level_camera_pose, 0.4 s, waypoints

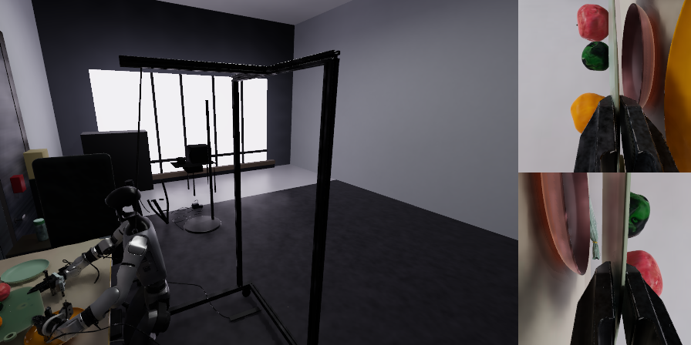R -988 791 935, -43 0 -90, -1 -100 0, 5. L -846 784 789, -94 2 33, 2 100 -1, 4. Camera 850, 0 26 97, 100 0 0
R253698484457500410499400500005 L289696447406502533502600499004

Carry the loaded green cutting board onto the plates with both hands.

R253696483458498409500400503000 L288695447406501533500600499000
